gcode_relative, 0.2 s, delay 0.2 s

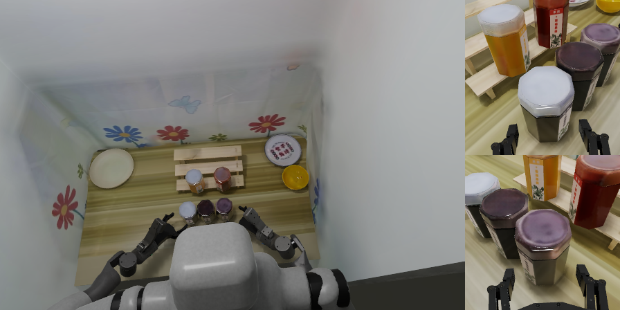R 307 -39 97, 64 65 -42, 72 -70 0, 72. L 306 194 97, 66 -62 -42, -69 -73 0, 71. Camera -5 -27 1267, 45 -2 -89, -8 -100 -2

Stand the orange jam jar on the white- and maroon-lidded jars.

T1 G91 G1 X0.0 Y0.0 Z0.0 A0.0 B0.0 C0.0 S72.4
T2 G91 G1 X10.2 Y-0.2 Z26.5 A0.2 B0.2 C-3.9 S72.4
